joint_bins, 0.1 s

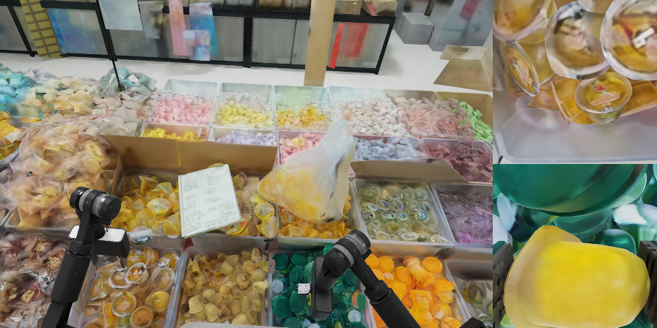R joints -63 80 52 -106 19 113 -42, 431 -181 61, 17 -2 -99, 98 -9 17, 53. L joints -111 -90 104 -109 -6 130 -15, 483 430 114, 0 1 -100, -3 -100 -1, 80. Camera -20 24 1006, 73 2 -68, 5 -100 3

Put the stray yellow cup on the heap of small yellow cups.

135 129 127 127 131 134 131 146 128 128 128 128 128 128 128 255
